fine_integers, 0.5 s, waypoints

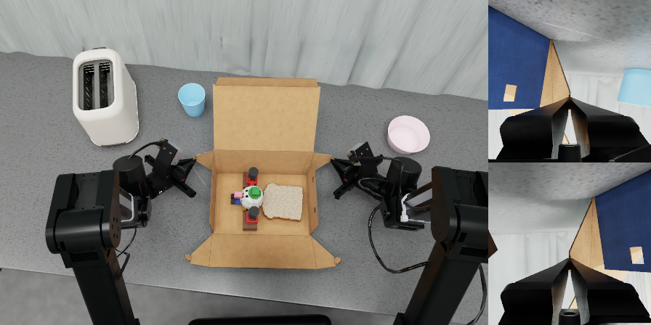R 434 -196 84, 68 61 -41, -62 77 15, 2. L 438 171 85, 64 -65 -41, 66 74 -16, 2. Camera 60 52 956, 40 -2 -92, -2 -100 1
43386,-19588,8403,-5778,19526,5753,245,43812,17097,8540,6295,19450,-6188,249

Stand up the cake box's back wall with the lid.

41089,-19364,7950,-6370,17098,4727,0,41885,17198,8042,6699,17057,-5115,0
